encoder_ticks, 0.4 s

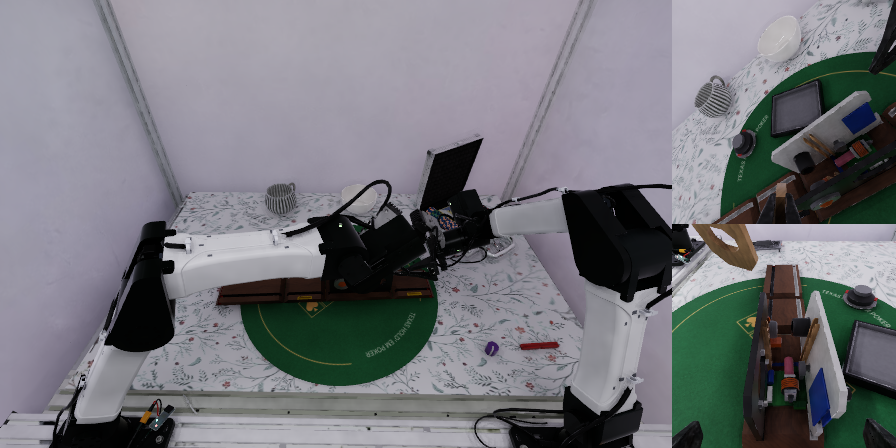R joints 15 114 71 -19 -66 -61, 359 -145 109, -5 93 -37, 100 6 1, 95. L joints -70 126 116 -52 -54 -18, 303 -28 197, 85 2 -52, -31 -78 -54, 5. Camera -167 -1 655, 76 2 -65, 2 -100 0
2218,3349,2852,1832,1295,1356,95,1251,3481,3367,1452,1437,1846,5

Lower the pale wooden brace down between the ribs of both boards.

2215,3372,2854,1849,1274,1358,95,1281,3548,3487,1403,1417,1597,0
